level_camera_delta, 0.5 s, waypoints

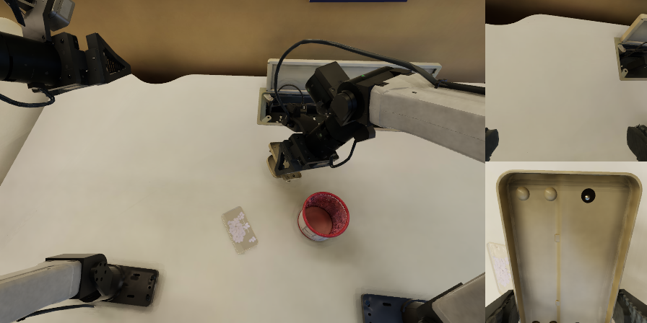R 83 490 215, -49 86 -14, 80 51 31, 52. L -257 290 316, 33 76 57, 94 -30 -14, 81. Camera 566, -5 90 43, 100 5 0

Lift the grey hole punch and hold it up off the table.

R463436485508496542459 L569490520517512463500
